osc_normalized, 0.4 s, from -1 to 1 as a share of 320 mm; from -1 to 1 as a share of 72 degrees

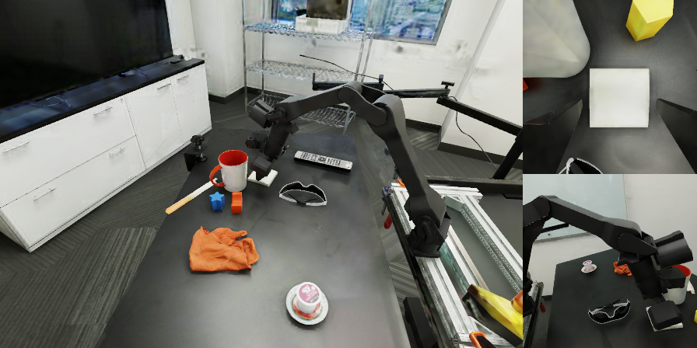R 420 -260 33, 28 -10 -95, -33 -94 0, 86. Camera 366 475 581, 7 -79 -61, -100 -9 0

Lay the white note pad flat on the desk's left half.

[0.012, -0.003, -0.046, 0.000, 0.000, 0.000, -0.99]
